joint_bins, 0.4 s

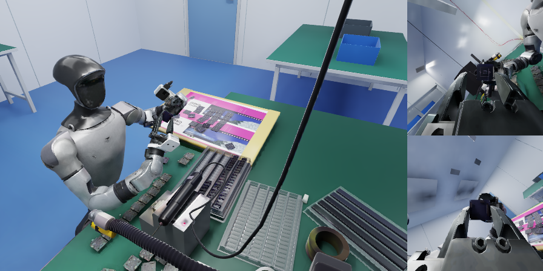R joints -45 0 28 1 96 41 30, 185 139 297, -19 78 59, 49 60 -63, 37. L joints 9 52 42 -19 -63 -27 -75, 170 176 308, 30 -92 25, -53 -38 -76, 48. Camera 641 -440 729, -39 72 -57, 88 47 0

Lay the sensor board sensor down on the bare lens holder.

130 136 118 128 123 139 125 87 126 140 133 144 116 129 120 155
